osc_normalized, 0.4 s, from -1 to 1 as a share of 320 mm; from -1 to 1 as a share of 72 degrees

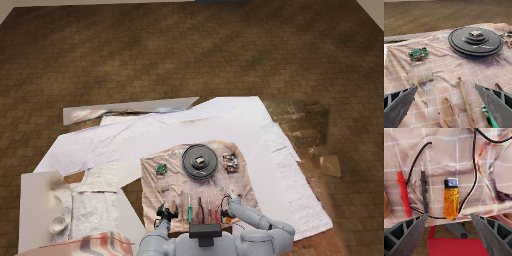R 160 -221 61, -13 2 -99, 1 -100 -2, 59. L 238 196 196, 78 -12 -62, -15 -99 0, 83. Camera 58 39 1578, 49 -1 -87, -4 -100 -1

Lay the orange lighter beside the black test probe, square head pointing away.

[-0.015, -0.039, 0.050, 0.074, -0.025, -0.036, -0.44, 0.000, 0.000, 0.000, 0.000, 0.000, 0.000, -1.00]
